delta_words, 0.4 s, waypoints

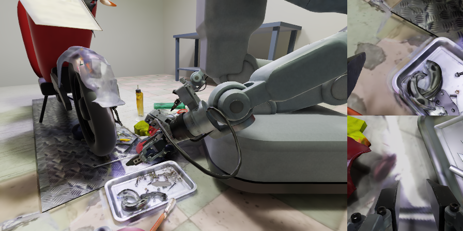R -11 394 1256, -57 80 17, 34 5 94, 28. L -109 270 436, -79 57 20, 25 0 97, 101. Camera 497, 0 33 94, 100 0 0

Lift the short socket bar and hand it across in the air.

R right 54 down 33 away 78 tipaway 2 cw 2 tipright 3 open 1
